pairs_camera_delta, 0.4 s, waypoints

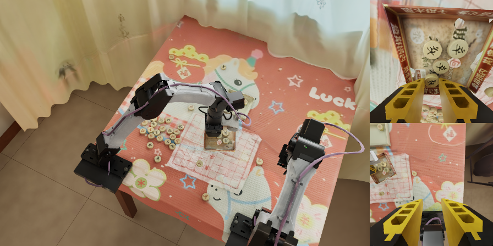R 341 130 1087, 15 24 96, 89 38 -24, 34. L 112 30 1383, -1 52 85, -4 85 -52, 25. Camera 1223, 0 -52 -85

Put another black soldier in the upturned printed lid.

R: rotation rx=-0.1 ry=+0.0 rz=+0.0 grip=+1 | L: position x=+0 y=+0 z=+0 grip=+13
